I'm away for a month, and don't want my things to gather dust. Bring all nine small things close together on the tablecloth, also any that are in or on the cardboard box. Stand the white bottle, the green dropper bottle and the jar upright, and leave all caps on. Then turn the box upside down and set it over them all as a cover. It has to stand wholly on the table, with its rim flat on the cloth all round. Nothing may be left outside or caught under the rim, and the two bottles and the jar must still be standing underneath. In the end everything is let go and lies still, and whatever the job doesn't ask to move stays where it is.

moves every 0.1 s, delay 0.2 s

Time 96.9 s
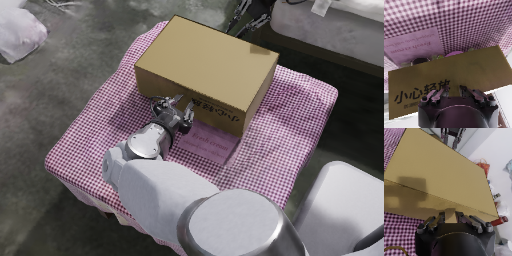C560 R523695425434564461425446538022e641600424 L496696383531547582416474547023e515600264

R497506492 L500507502e508513501
R497505492 L500505503
R497505492 L501505502
R497506492 L501506502
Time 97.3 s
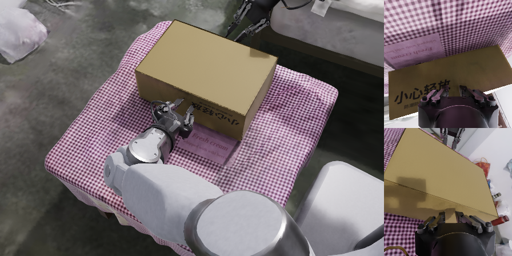C560 R522698425434564461425446538022e639602422 L496700383531547583415474547023e517604266

R498507492 L501507502
R498504492 L501503502
R497500492 L501500502e503505498
R497500492 L501500502e503504497
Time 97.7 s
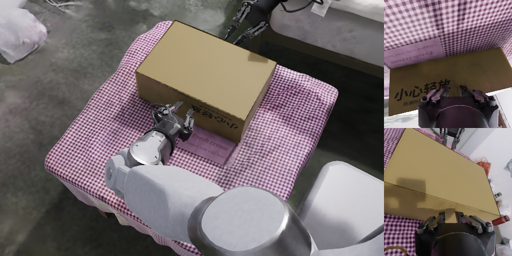C560 R522700425434564461425446538022e638603422 L496702383531547583415474547022e519606268

R497500491 L501499502
R497500491 L501500502
R497500491 L501500502
R497500491 L501500502
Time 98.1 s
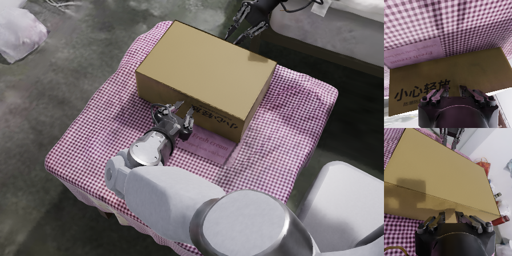C560 R522700425434564461425446538022e638603422 L496702384531547583415474547023e519607268

R497500491 L501500502
R497500491 L501499502
R498500491 L501499502
R498500491 L501500502
R497500491 L501500502
R497500491 L501499502
R499501494 L500500499
R500502497 L498502496
R504503503 L495502490
R507503509 L492503485
R511500518 L487500479
R513496525 L482498473
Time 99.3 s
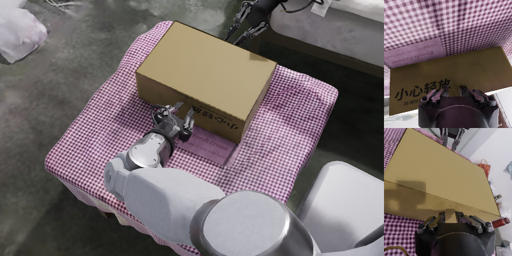C560 R523701425434563459425445537022e637603422 L496701382533545583416474547023e519607266

R513485527 L483487474e497495472
R513477527 L484477477e495491466
R508465520 L487466483
R505459512 L492462487
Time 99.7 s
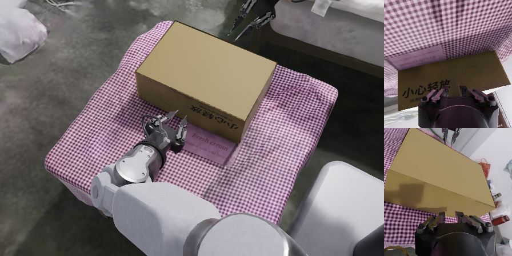C560 R528695434434563459425446537022e640600423 L490696373532546583415474547023e518604258

R501473506e514493505 L494473494
R500491501e505502499 L496491497
R502503498 L498502496
R502502501 L497503496
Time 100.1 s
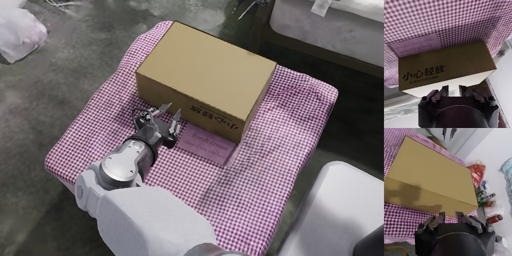C560 R529685437434563459425445537022e645596426 L489686371532546583416474547023e515599250

R501501502 L496503495
R501501502 L496503495
R502501502 L496503495
R502501503 L496504495
R502501503 L495504495
R502501502 L495504495
R501501502 L495504495
R501501502 L496503495
R501501502 L496503495
R501500502 L496503495
R501500502 L496503494
R497514496502502499500 L499516501
R492527490504503498500 L501530507497498501500
R492529483503502498500 L504534508497498501500
R492525483503502498500 L503531506497499501500
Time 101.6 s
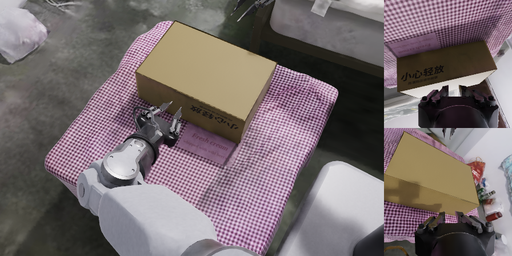C560 R527690436434565463425445538022e644598425 L490690374531546583415473546023e516601254

R494523487504503497500 L501528506497499502500
R496515487 L500520503e508513509
R496509488501500499500 L501515502e507511506
R495509491502501499500 L499512505
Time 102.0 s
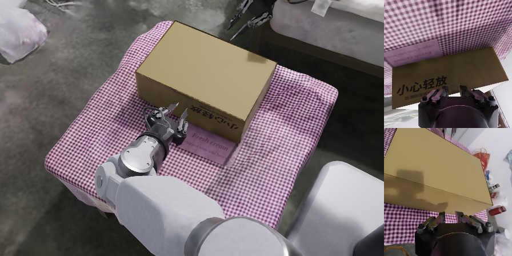C560 R524699430434568468425446538022e643601423 L493699379531548582416473547023e519606261

R496508488 L500510504
R497506489 L499508502
R498504493 L498507501
R498503492 L500507501
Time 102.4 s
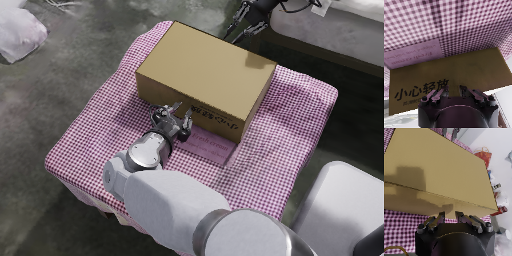C560 R522701426434569470425445538022e642603422 L495701383530547583416473546023e521609264

R498503493 L499507498
R498502491 L499506498
R497502489 L500506498
R496501487 L501505499
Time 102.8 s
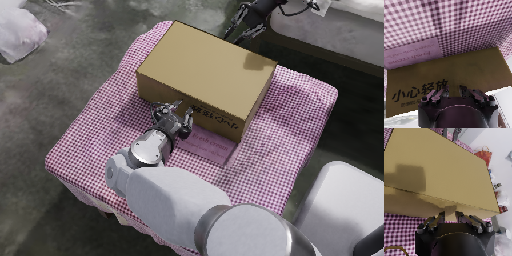C560 R521702426434570471425445538022e642603422 L495702384530548583416473546023e521609265

R497501487 L501505499
R498501487 L501504499
R498501487 L502504499
R498501487 L502504499
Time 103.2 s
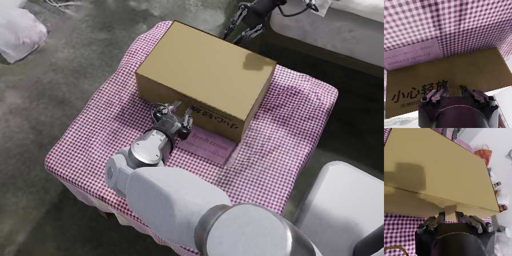C560 R520702426434570472425445538022e642603422 L494702384529548583415473546023e521609265

R498501487 L502503499
R498501487 L502503499
R498501487 L502504499
R498501487 L502503499
R498501487 L502503499
R498501487 L502503499
R498501487 L502503499
R498501487 L502503499
R498501487 L502503499
R499499485 L503502497499499500500
R499498484 L505501495
R500498482499495500500 L509500492499498500500
R500497482499494499500 L512500491499496499500
R498497482498493499500 L516501489499496498500
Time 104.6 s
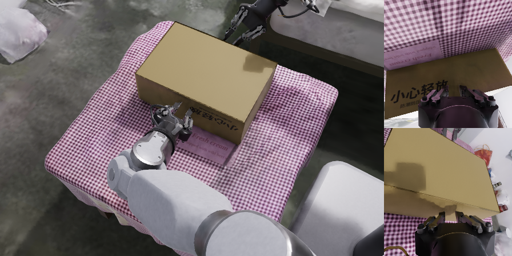C560 R521702424435571471424446537022e642603422 L494702382526549583414473543022e521609261

R496497483498493500500 L517502488499496498500
R495497487498495501500 L513500493
R496498487499496501500 L512500495500499499500
R497499486499495501500 L509500495500498500500
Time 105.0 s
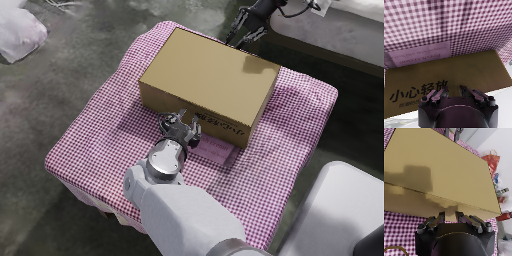C560 R522702421439572466421448532022e640603422 L498703378522550584411475538023e521608252

R496499484498495501500 L509502493500498499500
R496499487498496500500 L509502495500498499500
R496499487498496500500 L508503496499498499500
R496499487499496501500 L508503496
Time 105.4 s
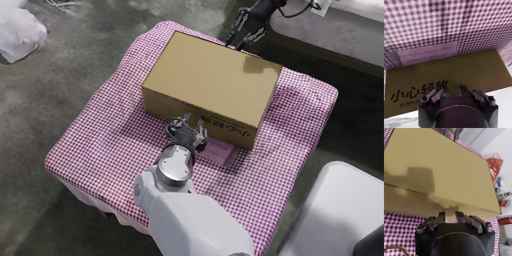C560 R522703420441572463419449529022e639603422 L500703376518549585409475534022e521608247

R496501486499497501500 L508504496
R497502486498497501500 L507506496500499499500
R497501486498498501500 L506506496
R497500486 L506505497
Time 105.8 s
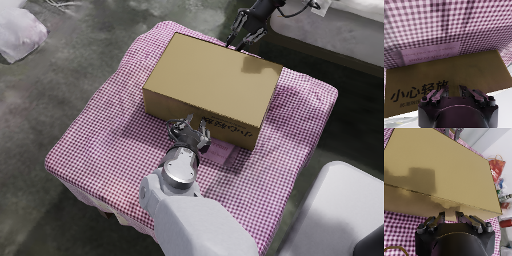C560 R522703420442572462419448527022e638603422 L501703375517549585409475533022e522608246

R497500487 L505502498
R498500487 L505502498
R498500487 L504502499
R498500487 L503502499
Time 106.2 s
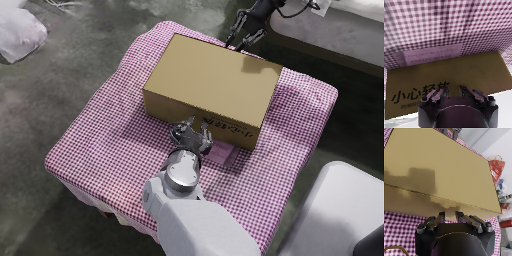C560 R522703420441572462419448528022e637603421 L502704374517549585409476532022e522608245

R498500487 L503502499
R498500487 L503502499
R498500487 L503502499
R498500487 L503502499
R498500487 L503502499
R498500487 L503502499
R498500487 L503502499
R498500487 L503502499
R497499486499497500500 L505501497
R496499485499495500500 L506501496499499500500
R495498484498494501500 L506501495499497500500
R494498485498494501500 L508500495500497500500
R495498486499495501500 L509499495500498500500
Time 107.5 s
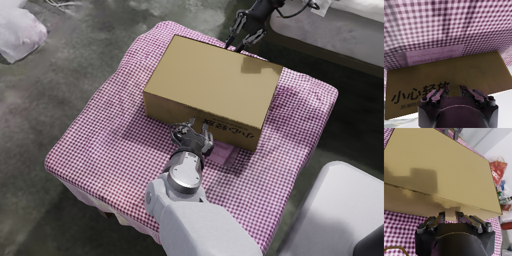C560 R522703418443572460418449525022e636603421 L502704373514550585408476530022e522608243

R495497486499495501500 L509499496500498499500
R496498488498497501500 L507500499
R496498490 L504500501
R497499492 L504501504
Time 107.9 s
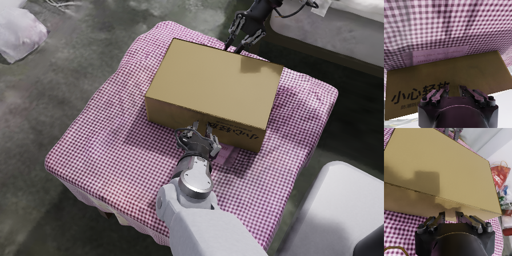C560 R522703417445572458417449522022e634603421 L504704371512550586407476527022e523608240

R498500495 L505502507
R498500494 L504502506
R497499491 L503501503
R497499489 L503501501
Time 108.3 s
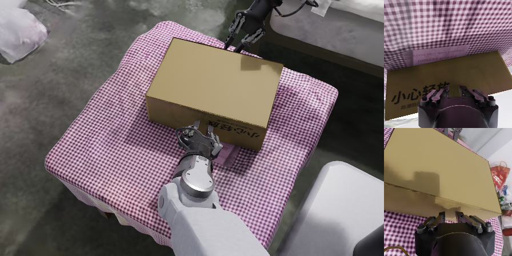C560 R522704419444572458417449522022e633603421 L504704373512550586407476527022e523608240

R497499489 L503501501
R497499489 L503501501
R497499489 L503501501
R497499489 L503501501
R497499489 L503501501
R497499489 L503501501
R497499489 L503501501
R497499489 L503501501
R497499489 L503501501
R497499489 L503501501
R498499494 L503501501
R500499500 L502501500
R502499507 L501501495
R503500513 L498502489
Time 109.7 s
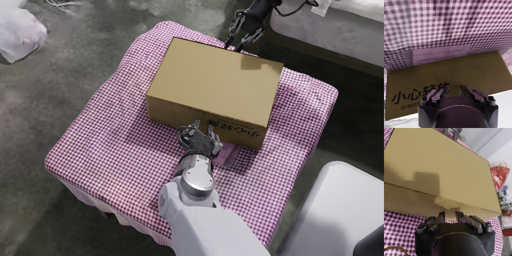C560 R522704419445571457417449522022e632603420 L505704373512549586407476527022e523608240

R504498520 L493501477
R507496526 L489500468
R506486526 L489490467
R505478523 L490481471
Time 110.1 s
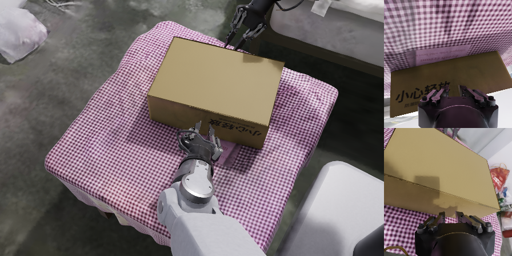C560 R524703425445571455417448521022e631602421 L504703367513549586407476527022e523606236

R503466518 L492469479
R502459511 L492461486
R499472504 L495474494
R498490500 L496492497
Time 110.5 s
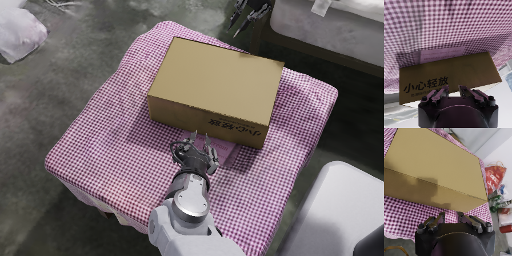C560 R526691432445571456417449522022e633598424 L502691359513549586407477527022e523600227

R501501498 L498502496
L497503495
L496503495
L496504495
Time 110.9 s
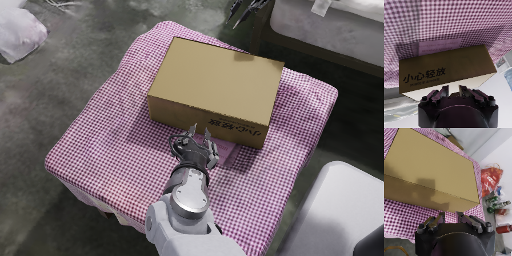C560 R526688432445571456417448521022e636596425 L502689359513549586407476527022e522597225

L496504495
L496504495
L496504495
L496504495
L496503495
L497502496
L499501498
L499501498
hold
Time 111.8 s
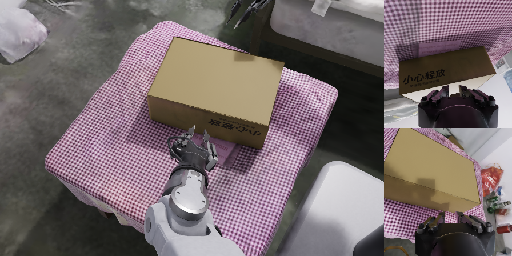C560 R526688432445571456417448521022e636596425 L501689358512549586407476527022e522597224

hold
hold
hold
hold
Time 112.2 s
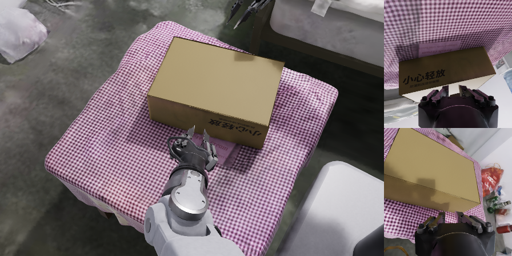C560 R526688432445571456417448521022e636596425 L501689358512549586407476527022e523597224

hold
hold
hold
hold
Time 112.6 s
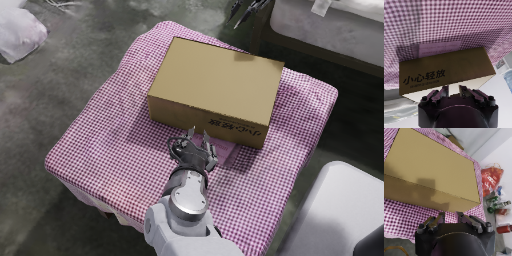C560 R526688432445571456417448521022e636596425 L501689358512549586407476527022e523597224

hold
hold
hold
hold
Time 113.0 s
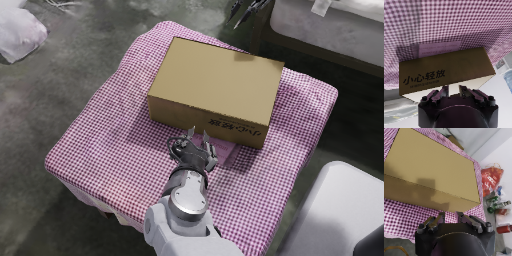C560 R526688432445571456417448521022e636596425 L501689358512549586407476527022e522597224

done
